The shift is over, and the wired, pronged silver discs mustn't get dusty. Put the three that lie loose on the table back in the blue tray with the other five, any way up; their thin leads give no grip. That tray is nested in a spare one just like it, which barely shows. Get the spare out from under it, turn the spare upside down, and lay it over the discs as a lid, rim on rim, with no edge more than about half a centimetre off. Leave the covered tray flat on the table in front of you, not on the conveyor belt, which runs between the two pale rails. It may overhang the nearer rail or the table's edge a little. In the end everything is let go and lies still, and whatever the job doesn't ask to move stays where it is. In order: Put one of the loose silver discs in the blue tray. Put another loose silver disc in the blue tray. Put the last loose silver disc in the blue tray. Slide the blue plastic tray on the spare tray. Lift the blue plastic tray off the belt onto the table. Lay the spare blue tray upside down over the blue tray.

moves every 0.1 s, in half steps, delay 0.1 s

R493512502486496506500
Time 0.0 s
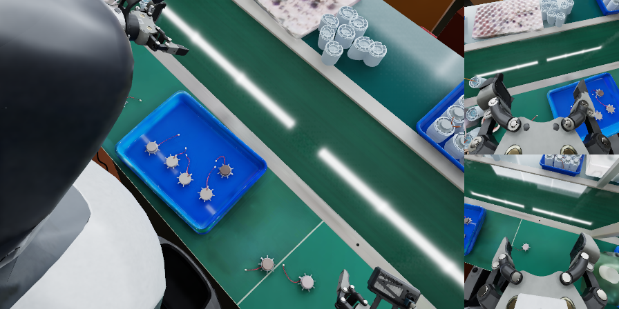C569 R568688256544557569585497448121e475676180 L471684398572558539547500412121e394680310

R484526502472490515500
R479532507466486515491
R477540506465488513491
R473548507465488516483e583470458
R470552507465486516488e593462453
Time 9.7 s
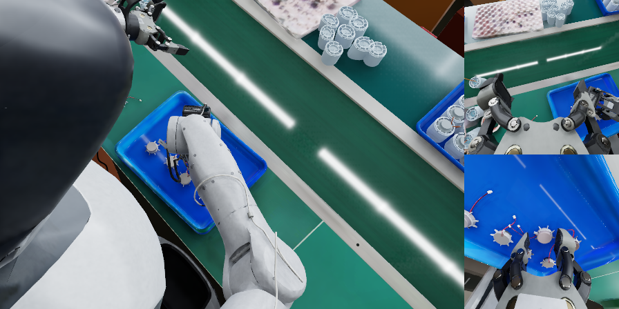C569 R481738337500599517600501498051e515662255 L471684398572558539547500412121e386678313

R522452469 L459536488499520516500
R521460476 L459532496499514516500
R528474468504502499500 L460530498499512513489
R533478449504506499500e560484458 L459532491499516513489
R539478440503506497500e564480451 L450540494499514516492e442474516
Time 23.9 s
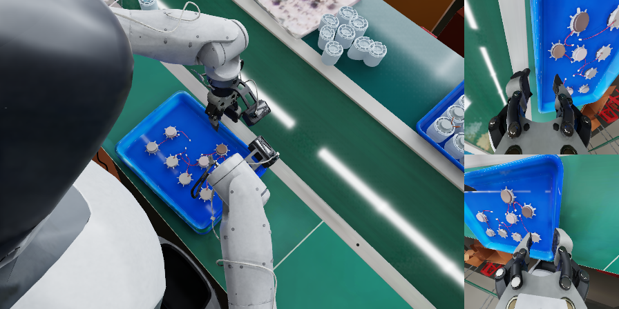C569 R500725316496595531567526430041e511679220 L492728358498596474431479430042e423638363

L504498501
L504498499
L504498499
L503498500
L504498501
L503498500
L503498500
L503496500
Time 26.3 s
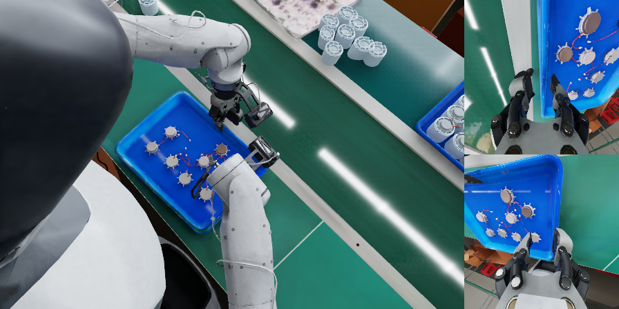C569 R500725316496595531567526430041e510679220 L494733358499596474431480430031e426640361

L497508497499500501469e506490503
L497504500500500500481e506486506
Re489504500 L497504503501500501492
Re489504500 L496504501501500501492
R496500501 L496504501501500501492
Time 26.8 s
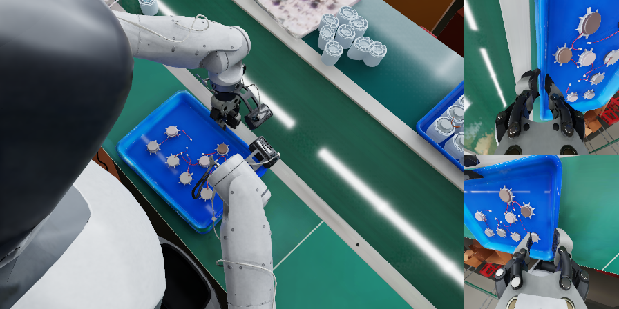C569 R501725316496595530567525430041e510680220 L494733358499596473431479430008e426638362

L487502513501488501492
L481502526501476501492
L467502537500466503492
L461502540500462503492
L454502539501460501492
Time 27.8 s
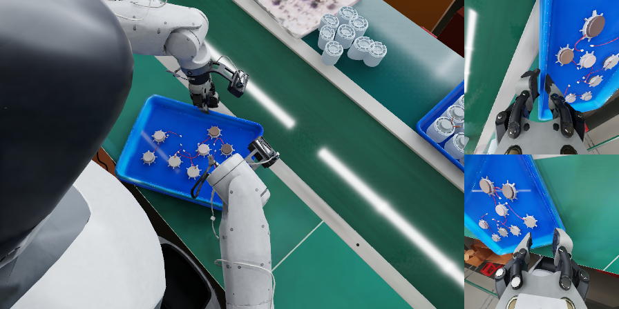C569 R501725317496595531567525430041e508680220 L480733371513596477481480404009e405636367

R482504513 L445502514499460501492
R483504517 L444502512499460501492
R479506522500502500500 L442504508499460501492
R478504526 L443504504499460501492
R475504526e464506526 L443504498499462501492
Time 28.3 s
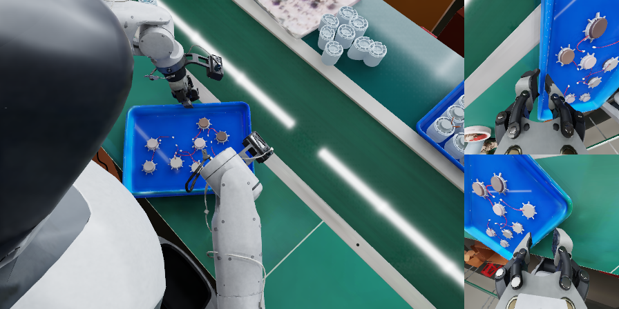C569 R496726321496595530566526429041e503681224 L469733375521596483517480404009e389634367

R476504527e458506526 L442504494500462503492
R472506523 L442502491500460503492e435492484
R478506520 L443504487499462501491e439492482
R489502511 L462504488497476500492
R493500507e470504507 L467504488499482501492
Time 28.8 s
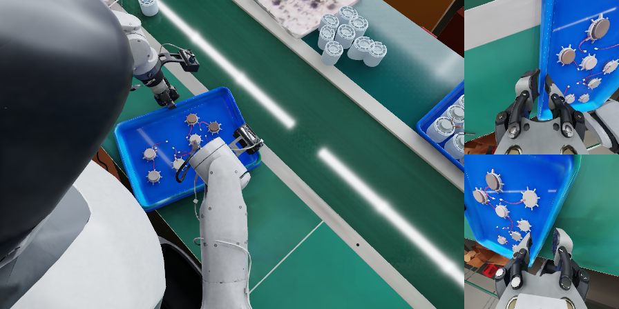C569 R491727326496595531566526430041e497682229 L458733374525596490545480413009e376631365

R496500507e466504506 L470504488499478501492
R489502506 L469504486499478501492
R493502504 L474504489499484501492
L477504489499488501492
Re470502502 L479504490500488503492
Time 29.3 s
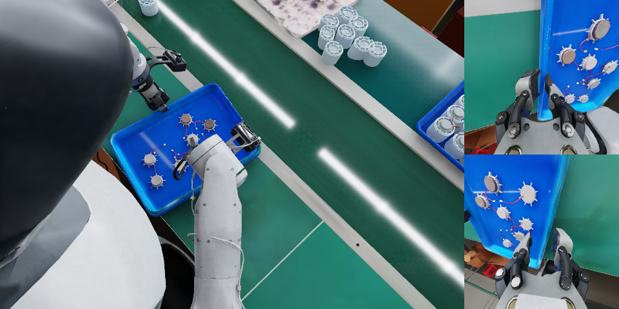C569 R490727327496595531566526429041e492682230 L454733372526596494558479421009e371628363

R499500501e463502503 L481504490500490503492
R492500500 L481504490499490501492
R494500500 L481504490499490501492
L483504492499490501492
Re479500502 L487504493497494503492
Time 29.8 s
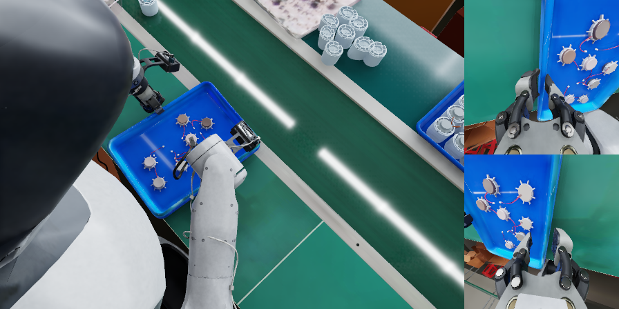C569 R490727327496595531566526429041e488682231 L451733371527596497565480427009e368627362

Re479500502 L490504496
R494502500 L491504497
L493504499
L493504499
L493504499
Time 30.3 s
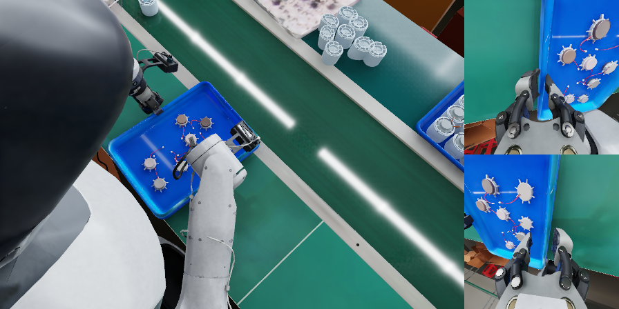C569 R490728327496595531566526429041e486682231 L451733370526596496566479427009e368627362

L493504499
L493504499
L493504499
R509502506500504503493 L493504499500500500522
R517506511499506507493 L494502497500500500522
R524512515500508508492 L486502489497504500518
R526516517502508510500 L483500480494508500500
R517522511499506507500 L474502475493512499500
R511522505 L474502475493512499500
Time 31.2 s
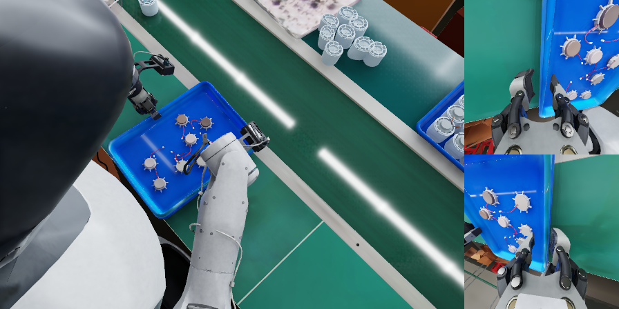C569 R494731330491595531561530426031e486682233 L447733368526596493563478426029e367626362

R503516503 L480502483496508499500
R501512501 L490500487
R500508500501500501469 L498500493499502499470
R499504499501500501469 L501500496499502499470
R499502499500500500481 L503500497499502499482
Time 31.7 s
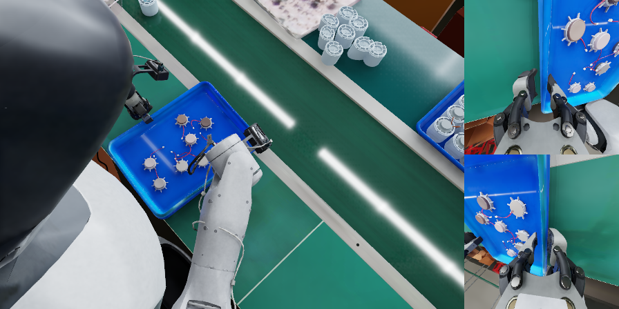C569 R495734330491595531560530426009e486682234 L444734364526596488560475424009e365624361

R500500500500500500491 L500500503500500500491
R500500500500500500491 L500500503500500500491
R500500500500500500491 L500500503500500500491
R500490500 L500490503
R500480500 L500480503
R501460501 L503460503
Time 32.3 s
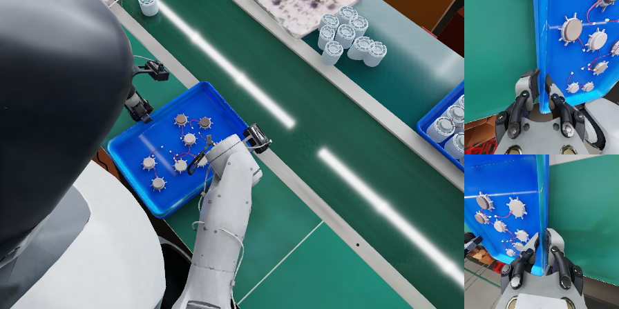C569 R494733330490595530560530426009e486682234 L443732364525596487560474424009e364623361

R506446503 L506446506
R507460504 L507462507
R507484504 L506484506
R504496501 L503496503
R503498500 L503496503
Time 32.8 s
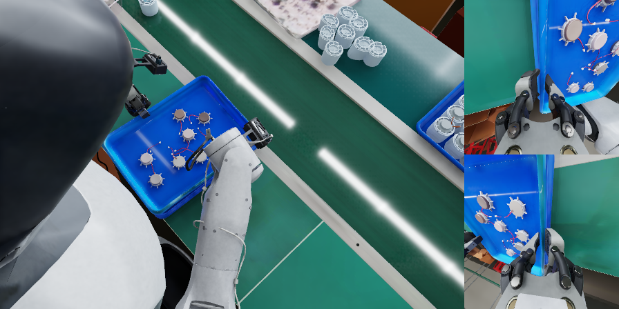C569 R495726330490595531560530426009e490681233 L444726364526596488560474424009e363620361

R504498501 L503496503
R504498501 L503496503
R504498501 L503496503
R504498501 L503496503
R504498501 L503498503
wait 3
R522498483 L522498483
R545496465 L543496467
R563496452 L557494450
R563496450500496497491 L557494444500500500491
R557498453 L552496444
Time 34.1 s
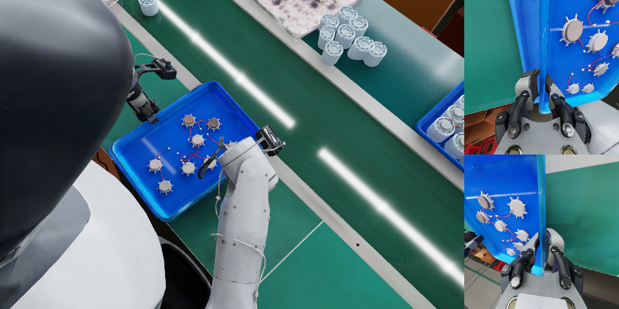C569 R504725323490594531560531426009e500681227 L453725357525596489561476424010e367624362

R557498453 L552498444499500499491
R557500450499498499491 L551498441499498499491
R556500451e545490454 L550498443
R556500451499496499491 L550498443
R559500448 L551500441500500497491e535548495
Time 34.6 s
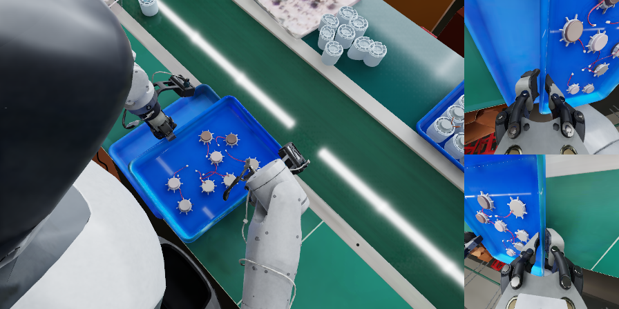C569 R517725312489595531562530428009e511679216 L465725345525596490563476426009e375633363

R554502450 L549500441e535550492
R550506448500498500491e537480450 L544504440497498500491
R554506447e544474446 L547504437
R556504448499496499491 L549504438497498500491
R554506450 L549504441
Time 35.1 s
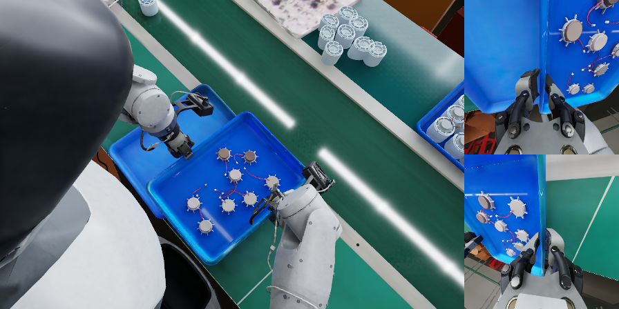C569 R529725300488594531564531429009e518675204 L477725331526596491564476427009e385644362

R553508448499498499491 L547506440
R550510448e535468453 L546508441499500499491
R549512450500498500491e539462451 L544510443
R550512446 L546514441494504494491
R531510466 L526508459500498500491e493610393
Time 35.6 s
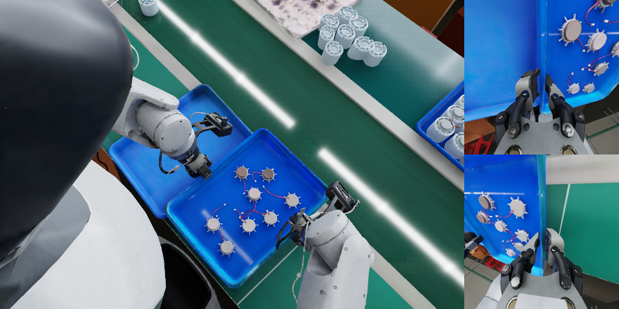C569 R542727288488594531565531431009e524669194 L488727319528595490564473428009e396655355

R529512464497498500491 L525508460e490626364
R535516458e522470469 L529514450499490504492e504616361
R543526447e522466460 L536528437496490504492e525588379
R546532441 L540536433494492503492e538556409
R530534454 L528536449
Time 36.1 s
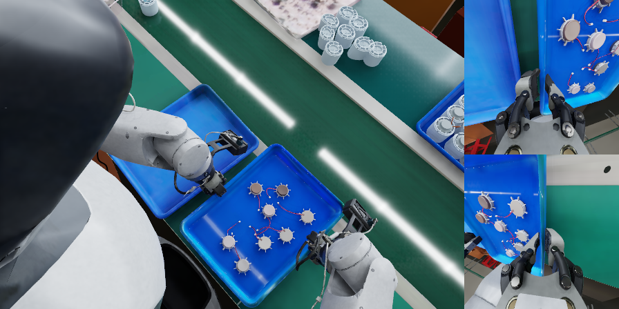C569 R551731278488595530566530431009e527665188 L497731308527596492565475429009e400671336

R519532469 L516532466
R507528482 L507528479
R503524489e504492493 L503524486e498518456
R500514494501500501521e507490496 L498514493499500501522e494516458
R497506494500498500521 L497506492497498503522
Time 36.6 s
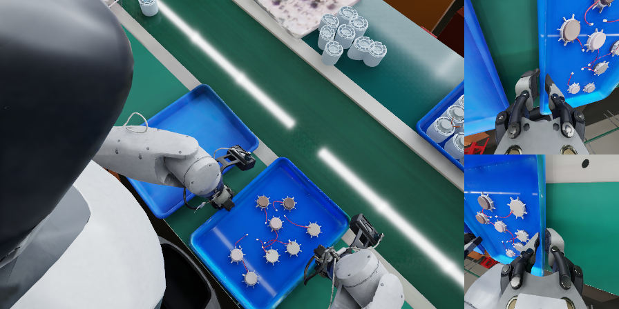C569 R554737274489595530565530431012e528663185 L499737304527596491566475429012e402675328

R497504497499498501517 L498502493499500501518
R492504500 L500500494
R493502502 L489478506
R492502500 L479456516
R496492496 L474452536499502496500e463492515
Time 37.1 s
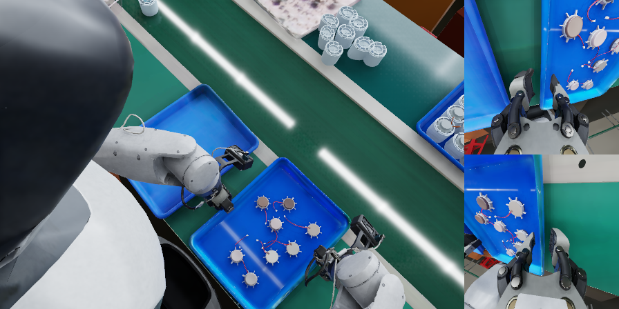C569 R554737274489595530566530431029e528662185 L496733305526596491566475429029e400675327

R497482492 L468460547496502496500e453492511
R500476489 L457468550494500497500
R500474486 L457474553494502497500
R501472484500500500500e512474476 L457480553491504497500
R504472484e512470476 L456484554491504497500
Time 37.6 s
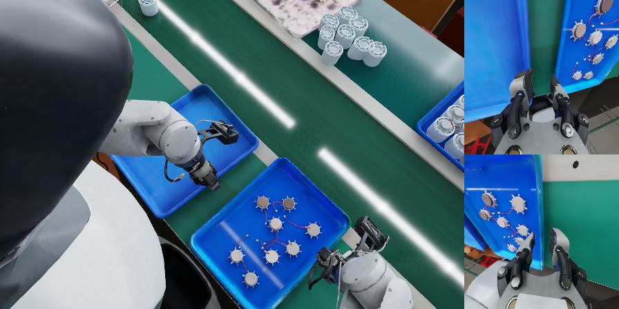C569 R555731271489595530565530430029e530659182 L488725318529595485563469429029e389672332

R508470480503498497500 L456486557491502497500
R510466479 L454490559491502497500
R510466476503500497500 L454492559490504496500
R510468476504502496500 L454494559490504496500e452462532
R510470476504502493500 L454498561491502497500e455456535
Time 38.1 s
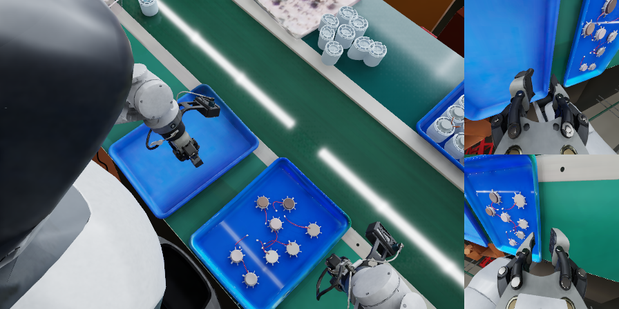C569 R559723267492594533566530431029e531652175 L477722332532591475559460430029e377666337

R508472474506502491500 L454500564494502497500
R510472476507502490500 L457500561491502497500
R510474473507504490500 L453504560489502497500
R507476473506504491500 L453504560490502496500e473462524
R505480474506502491500 L453508560490502496500e476460527
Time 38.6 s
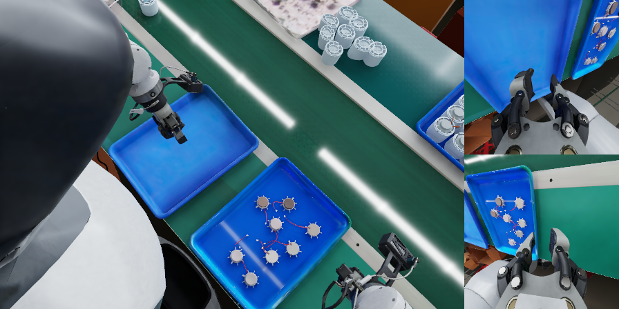C569 R563715262503592540566528430029e530643166 L466721347535588467555452432029e370658342

R505482477507502490500 L453510563490504499500
R504484479507502490500 L457510561490504499500
R500488477506502491500 L460512561490502496500
R500492480506502494500 L463514556490502496500e502480521
R497494483504502496500 L467514546491502497500e505478524
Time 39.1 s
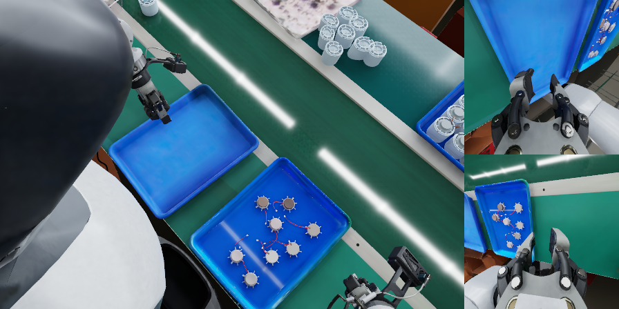C569 R566710258513588545566526430029e528635160 L457723360536583458551445434030e368653347

R496496487504502496500 L472514537
R493500493 L485510519497502500500
R493500496504500499500 L490514510
R497496497506500497500 L493518507496502499500e509490514
R496496496506502497500 L492520506e507488515
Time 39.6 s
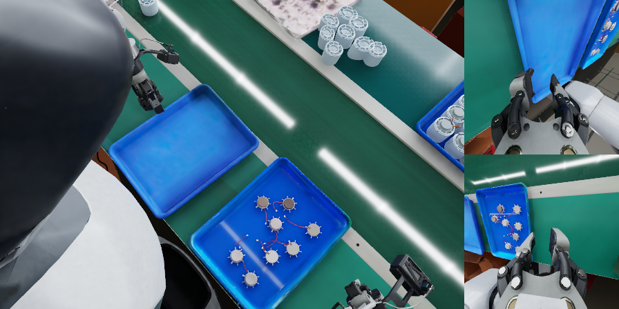C569 R567708256519586548566525429029e523635156 L452726367538581455549441436030e369650350

R497498494 L492516509
R496500496503500500500 L496512504
R496500496501500499500 L497512503
R494500497503500500500 L496512501499502499500
R494498497503500500500 L496512501e507490513
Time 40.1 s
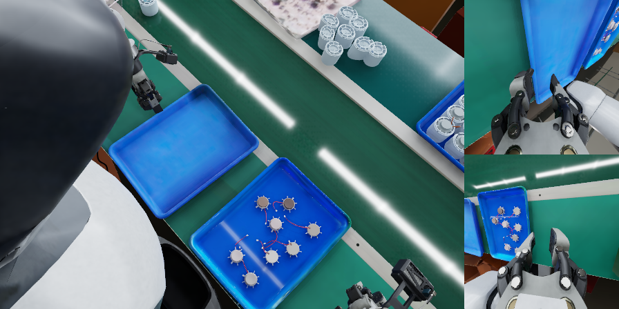C569 R568707255521584549566525429029e519637155 L450729370537581454549441436030e371649352

R496500499504500499500 L497512500e507488513
R494500500 L496508501
R493502499 L499504499
R494502500
R492504500
